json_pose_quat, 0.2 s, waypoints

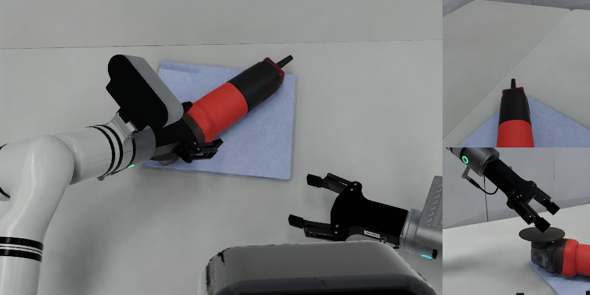R 361 -80 104, 43 87 -25, 89 -45 -2, 63. L 461 72 148, 55 -52 -66, -79 -59 -19, 63. Camera -22 52 922, 50 -1 -87, -3 -100 0
{"right": {"position": [0.361, -0.080, 0.104], "rotation": [0.329, -0.675, -0.411, -0.517], "gripper": 0.063}, "left": {"position": [0.461, 0.072, 0.148], "rotation": [0.105, 0.796, -0.441, 0.401], "gripper": 0.063}}

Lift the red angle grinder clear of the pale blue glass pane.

{"left": {"position": [0.486, 0.066, 0.146], "rotation": [0.049, 0.797, -0.458, 0.390]}}
